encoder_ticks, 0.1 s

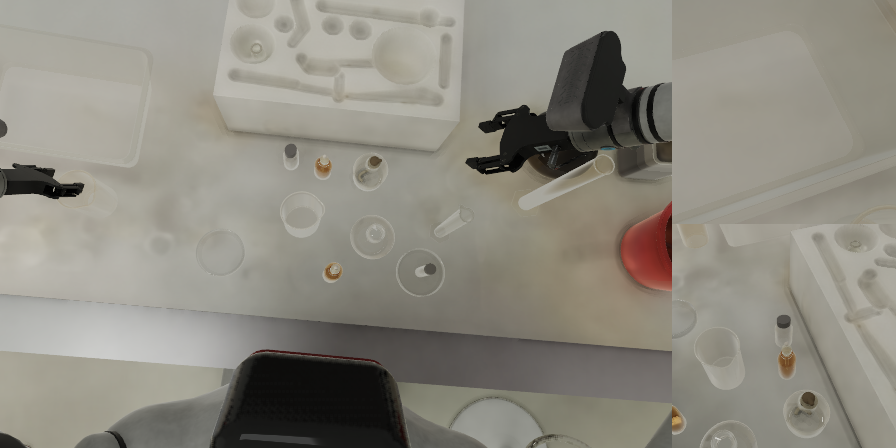R joints 47 67 -91 -67 -87 -96 125, 408 -212 294, 15 47 -87, 96 -29 1, 53. L joints -14 -90 55 64 133 89 -132, 335 478 101, 32 -12 -94, -35 -94 0, 53. Camera 154 12 854, 20 -4 -98, 9 -99 6
2583,2812,1016,1281,1058,951,3468,53,1894,1028,2670,2778,3558,3061,549,53

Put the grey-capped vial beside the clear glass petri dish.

2583,2812,1016,1281,1058,951,3468,54,1893,1043,2664,2801,3551,3091,532,54
